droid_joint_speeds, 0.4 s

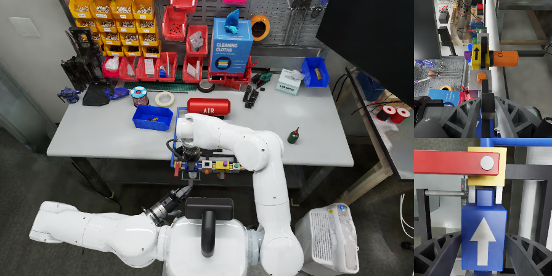R joints 39 -100 -46 -77 90 42 48, 395 90 42, -1 1 -100, 100 2 -1, 40. L joints 10 -9 66 -126 38 22 55, 300 91 21, 71 -70 0, 0 0 -100, 14. Camera -143 2 1061, 56 2 -83, 5 -100 1

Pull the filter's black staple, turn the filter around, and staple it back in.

[0.16, 0.01, 0.02, 0.05, -0.06, 0.01, 0.24, 1.00, -0.01, 0.00, -0.01, 0.00, 0.00, 0.00, -0.01, 1.00]
